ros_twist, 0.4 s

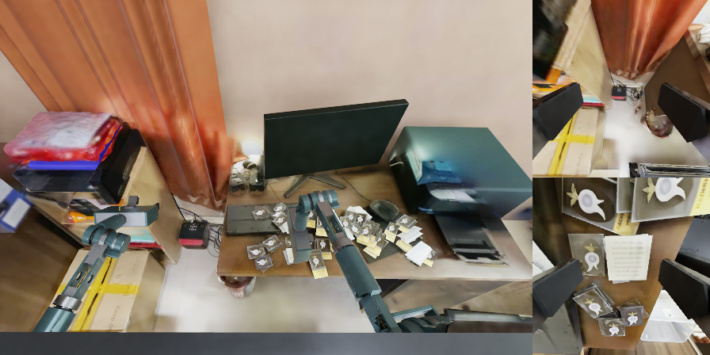R 474 -106 42, 0 0 -100, -99 -11 0, 80. L 589 421 123, 72 3 -69, 3 -100 -1, 80. Base. Camera 108 -2 879, 63 0 -77, 0 -100 1

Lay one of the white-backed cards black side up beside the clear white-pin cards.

right_twist: {linear: {x: 0.003, y: 0.000, z: -0.005}, angular: {x: 0.00, y: 0.00, z: 0.00}}
right_gripper: {position: 0.080}
left_twist: {linear: {x: 0.000, y: 0.000, z: -0.007}, angular: {x: 0.00, y: 0.00, z: 0.00}}
left_gripper: {position: 0.080}
cmd_vel: {linear: {x: 0.000, y: 0.000}, angular: {z: 0.000}}
